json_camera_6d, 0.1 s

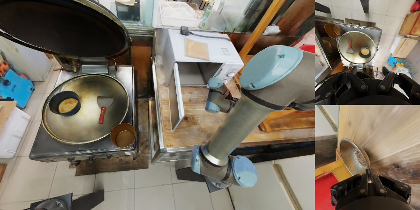R 520 -13 900, 66 35 67, -65 -17 74, 8. L -544 -31 342, -19 2 98, -97 14 -19, 88. Camera 763, 11 -49 -87
{"right": {"position": [0.520, -0.013, 0.900], "rotation": [-0.375, 0.920, -0.117, -0.655, -0.174, 0.736], "gripper": 0.008}, "left": {"position": [-0.544, -0.031, 0.342], "rotation": [0.143, 0.990, 0.004, -0.971, 0.141, -0.190], "gripper": 0.088}}

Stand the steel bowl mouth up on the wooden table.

{"right": {"position": [0.520, -0.011, 0.904], "rotation": [-0.376, 0.919, -0.116, -0.655, -0.175, 0.736], "gripper": 0.004}, "left": {"position": [-0.544, -0.031, 0.342], "rotation": [0.143, 0.990, 0.004, -0.971, 0.141, -0.190], "gripper": 0.088}}
